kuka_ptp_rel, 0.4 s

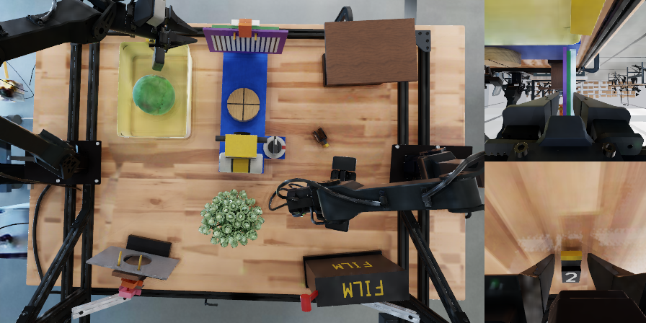R joints 14 105 56 -64 -7 19, -71 -268 21, -4 -40 -92, 99 -11 0, 38. L joints 60 104 60 -1 52 39, 300 129 127, -2 -90 -45, 100 -2 0, 14. Camera -14 -5 737, 3 2 -100, 2 -100 -2

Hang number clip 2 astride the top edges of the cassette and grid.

R: PTP_REL {A1 0.14, A2 -0.40, A3 -1.35, A4 1.61, A5 -0.07, A6 0.22}
R: GRIP(0.0)
L: GRIP(14.4)
